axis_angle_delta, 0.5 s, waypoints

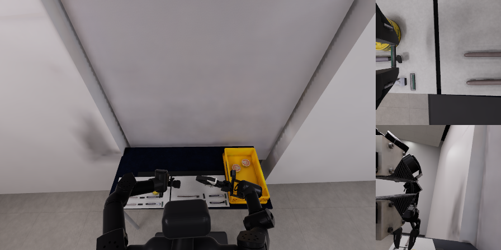R 480 -67 301, 22 96 15, 16 12 -98, 25. L 465 209 82, 1 12 -99, -100 3 0, 38. Camera -55 -47 1398, 69 4 -73, 2 -100 -4

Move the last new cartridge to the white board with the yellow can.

right position: 0.0 0.0 0.0; rotation: -0.52 0.79 -0.33 0.1; gripper: 2.5
left position: 0.0 0.4 -6.5; rotation: 0.96 0.00 0.27 8.2; gripper: 0.0
